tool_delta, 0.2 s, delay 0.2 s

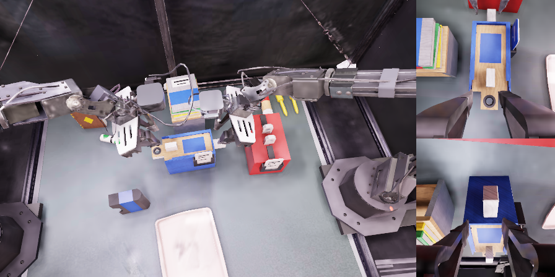R 25 613 310, -50 86 -9, 17 0 -99, 37. L -127 564 283, 46 88 9, 21 -1 -98, 28. Camera 732, 0 90 44, 100 0 0

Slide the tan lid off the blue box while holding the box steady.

R501504499500500499499 L509505521499502501499
